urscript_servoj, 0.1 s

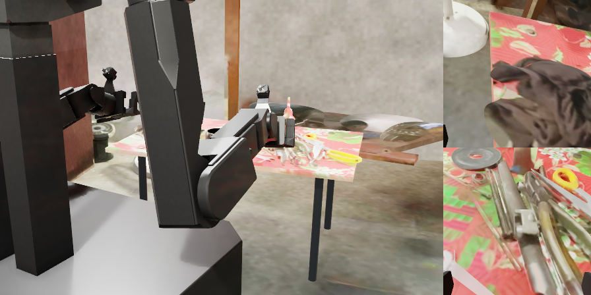R joints 5 13 1 -104 -9 11 34, 430 -218 54, 88 18 -44, 24 -97 9, 92. L joints -4 -1 5 106 18 0 -37, 438 216 67, 91 -9 -40, 3 -96 28, 99. Camera -607 -667 361, 84 47 -28, 49 -87 1
servoj([0.0818, 0.2296, 0.0183, -1.8225, -0.1624, 0.1887, 0.5968]) # right
rq_move(20) # right
servoj([-0.0740, -0.0147, 0.0868, 1.8468, 0.3055, 0.0080, -0.6416]) # left
rq_move(3) # left

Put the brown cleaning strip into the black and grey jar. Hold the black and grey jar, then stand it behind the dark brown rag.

servoj([0.0369, 0.3292, 0.0480, -1.8019, -0.2184, 0.3115, 0.6114]) # right
rq_move(42) # right
servoj([-0.0524, -0.0727, 0.0426, 1.8802, 0.3396, -0.0477, -0.6899]) # left
